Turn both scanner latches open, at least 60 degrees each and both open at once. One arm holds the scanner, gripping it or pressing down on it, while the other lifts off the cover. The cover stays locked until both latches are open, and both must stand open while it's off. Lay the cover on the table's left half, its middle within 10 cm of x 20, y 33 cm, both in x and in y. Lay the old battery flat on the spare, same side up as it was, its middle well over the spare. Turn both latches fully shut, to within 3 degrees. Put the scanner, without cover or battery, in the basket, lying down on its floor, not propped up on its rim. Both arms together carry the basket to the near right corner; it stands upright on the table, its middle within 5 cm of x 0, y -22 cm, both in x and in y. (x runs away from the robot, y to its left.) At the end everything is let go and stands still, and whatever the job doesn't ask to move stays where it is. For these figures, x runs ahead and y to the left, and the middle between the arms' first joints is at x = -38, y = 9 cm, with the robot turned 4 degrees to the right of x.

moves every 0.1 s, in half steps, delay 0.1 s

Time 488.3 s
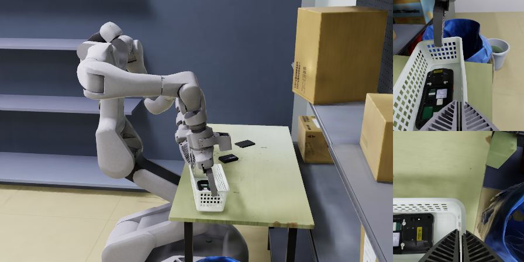C520 R516684592521598501511498401004e424589574 L496681639511561421401505490003e458649778

R515494502501498486500e469468501 L502514496
R521490503501498489500e482476500 L507508496
R524486503501498492500 L505506496
R515492502 L502504496
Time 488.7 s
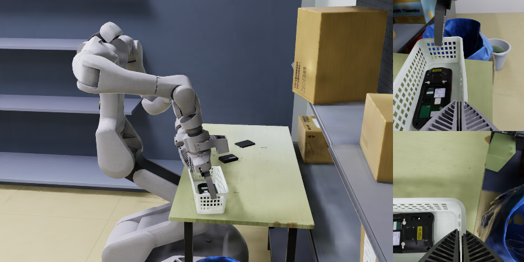C520 R517686592525597501510498401004e420584575 L495684639512560421401505489002e455650779

R504502502 L500502497
hold
Re500488500 L499500496
Re500488500 L499498496
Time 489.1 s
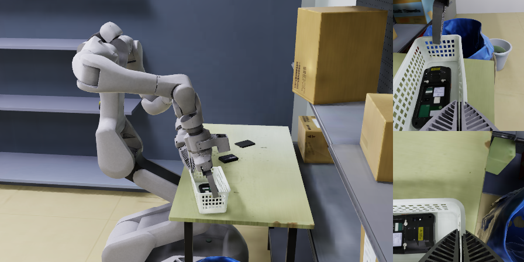C520 R517687592526597501510498401003e420583575 L496685639512560421401506489002e455650779

R508492501 L499498496
R504496502 L497498497
L497498497
L497498497
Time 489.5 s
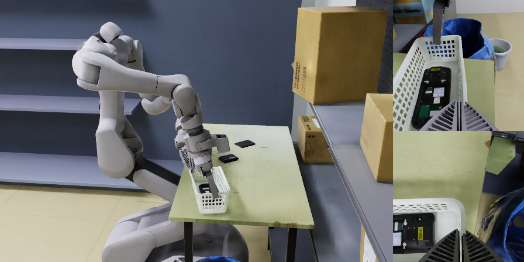C520 R518686592526596501511498401003e420582574 L496685639512560421401506489002e455650779

L497498497
R501500502500498500524 L497498497499502498524
R501500502500498500524 L497498497499502498524
R502500496499500498515 L499500498500500500515
R502502493
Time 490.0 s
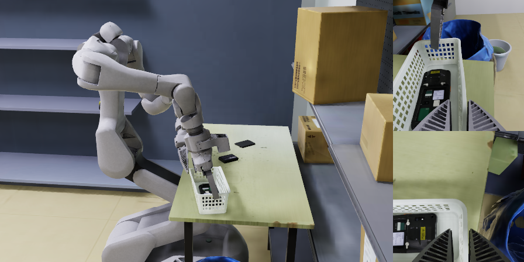C520 R518685593526596502511499401024e420582574 L496684639512559420401506490024e455650779

R502502493
R502500493
R500500494
R499494496 L501494507
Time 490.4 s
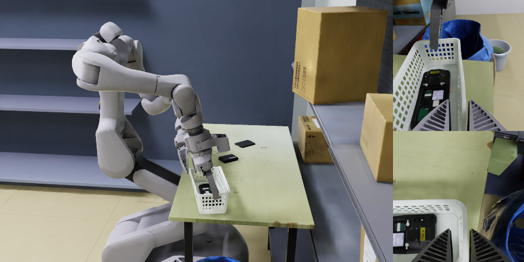C520 R518685593527596502511499401025e420582574 L495684638512559420401506490025e455650779

R499486496 L502488511
R500470497 L503472521
R500454497 L500458530
R501442502 L500448537
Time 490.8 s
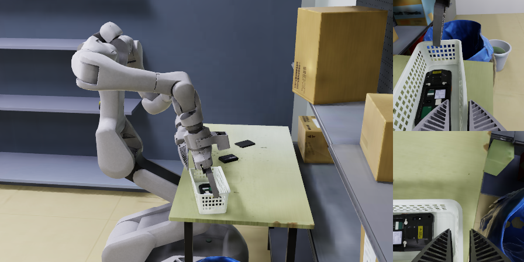C520 R518682591527596500512497401025e420582574 L496680641512559420401506489025e455649781

R499438508e500470500 L500446540
R499446508e502466499 L501456534
R512442508 L500464527
R503470513 L499480514
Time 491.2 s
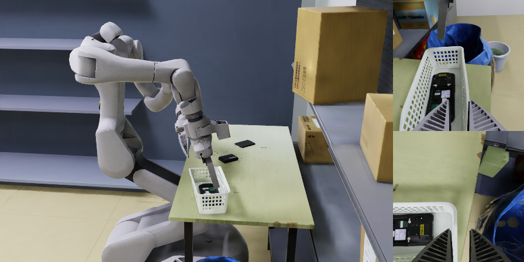C520 R518672589527596500511497401025e420578574 L496671649512559420401506489025e457647784

R496490511 L500494506
R495496512
R496498514
R496500514 L497496500
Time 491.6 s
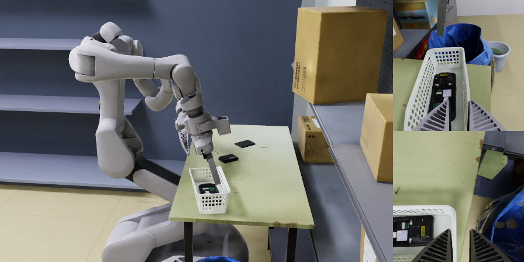C520 R518669589527596500511496401025e420577574 L496670650513559421401506489025e457646785

R495500515 L497496500
R496500511
R498500507
hold
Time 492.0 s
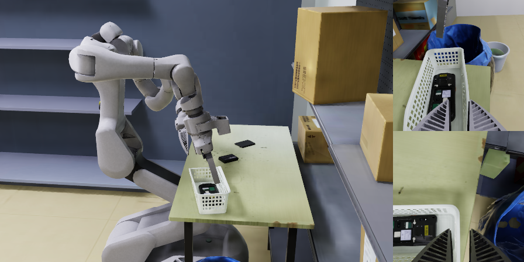C520 R518669590527596501511498401025e420577574 L496669650512559420401506489025e457646785

hold
hold
hold
hold
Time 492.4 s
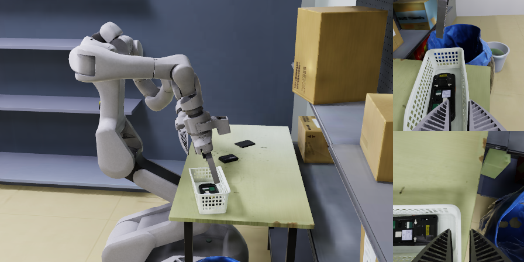C520 R518669591527596502511498401025e420577574 L496669650512559420401506489025e457646785

hold
hold
hold
hold
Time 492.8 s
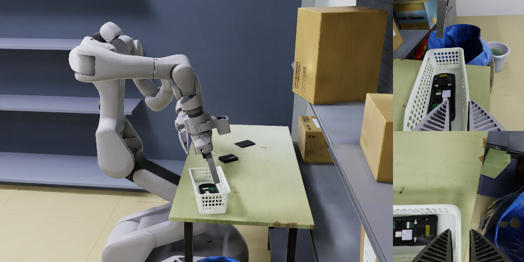C520 R518669591527596501511498401025e420577574 L496669650512559420401506489025e457646785

hold
hold
hold
hold
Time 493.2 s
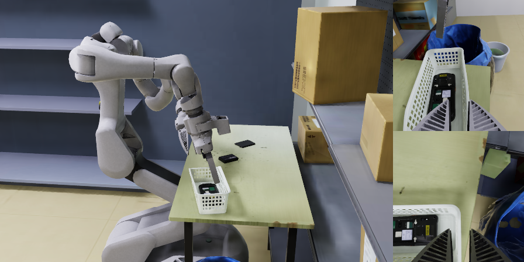C520 R518669591527596501511498401025e420577574 L496669650512559420401506489025e457646785

done
